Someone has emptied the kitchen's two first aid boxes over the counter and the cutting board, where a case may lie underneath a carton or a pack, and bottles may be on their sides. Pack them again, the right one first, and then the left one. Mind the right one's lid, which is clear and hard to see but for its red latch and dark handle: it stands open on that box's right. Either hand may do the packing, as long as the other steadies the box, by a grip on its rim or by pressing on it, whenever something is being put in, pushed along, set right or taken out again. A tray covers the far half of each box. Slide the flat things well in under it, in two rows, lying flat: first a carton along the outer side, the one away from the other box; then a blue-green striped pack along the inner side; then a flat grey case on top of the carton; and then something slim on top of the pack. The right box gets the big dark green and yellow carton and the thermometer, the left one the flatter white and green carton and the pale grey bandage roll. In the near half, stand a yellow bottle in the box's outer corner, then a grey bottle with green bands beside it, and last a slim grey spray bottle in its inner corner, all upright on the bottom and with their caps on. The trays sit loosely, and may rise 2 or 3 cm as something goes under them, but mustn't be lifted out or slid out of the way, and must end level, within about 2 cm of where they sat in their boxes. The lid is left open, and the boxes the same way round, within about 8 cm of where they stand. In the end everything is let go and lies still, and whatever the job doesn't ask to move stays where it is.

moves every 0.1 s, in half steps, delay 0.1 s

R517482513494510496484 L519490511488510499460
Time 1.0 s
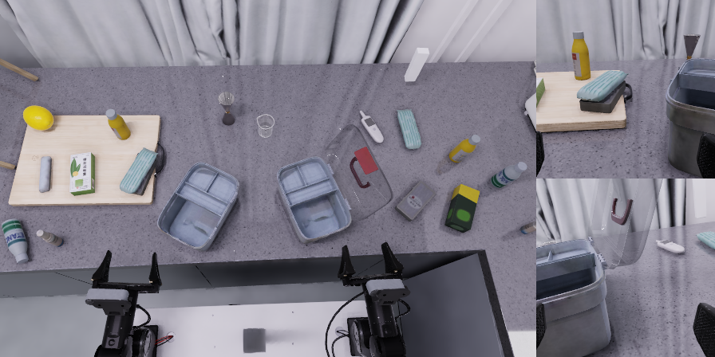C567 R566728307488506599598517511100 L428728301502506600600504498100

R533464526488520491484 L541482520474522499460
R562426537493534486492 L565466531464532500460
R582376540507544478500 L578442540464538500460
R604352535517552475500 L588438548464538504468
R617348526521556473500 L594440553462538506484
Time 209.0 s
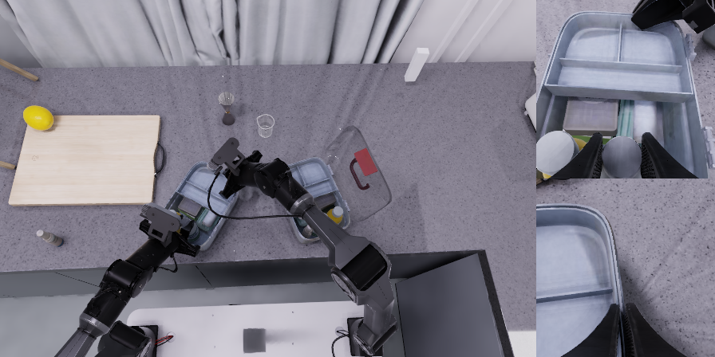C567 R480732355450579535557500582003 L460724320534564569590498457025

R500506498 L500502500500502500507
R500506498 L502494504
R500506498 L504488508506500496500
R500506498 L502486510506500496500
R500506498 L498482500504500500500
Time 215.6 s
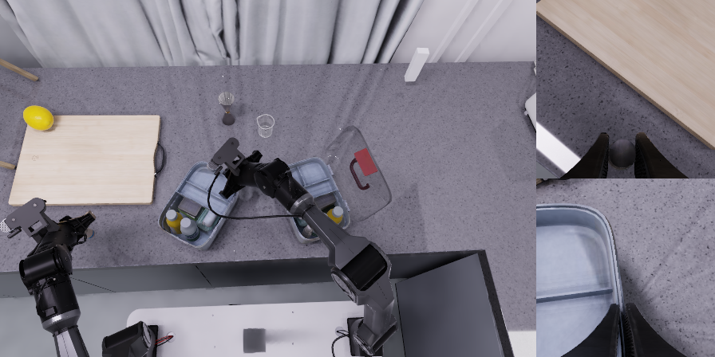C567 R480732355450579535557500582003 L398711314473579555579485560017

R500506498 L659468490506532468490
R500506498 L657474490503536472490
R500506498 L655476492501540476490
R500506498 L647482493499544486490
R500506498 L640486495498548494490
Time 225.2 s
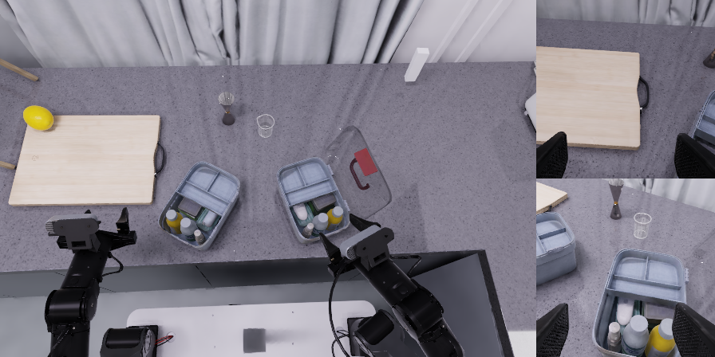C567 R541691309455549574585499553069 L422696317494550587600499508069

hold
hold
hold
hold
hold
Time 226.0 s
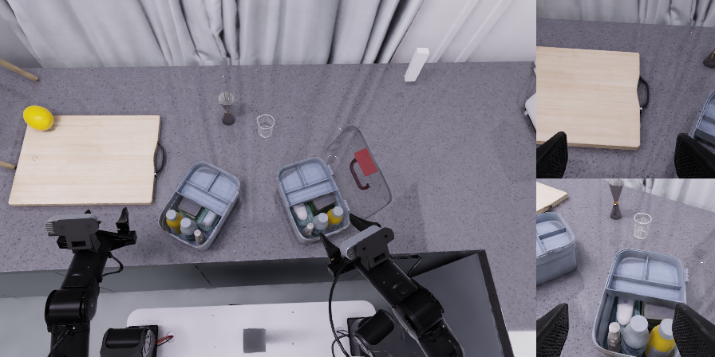C567 R541691309455549574585499553069 L422696317494550587600499508069

done
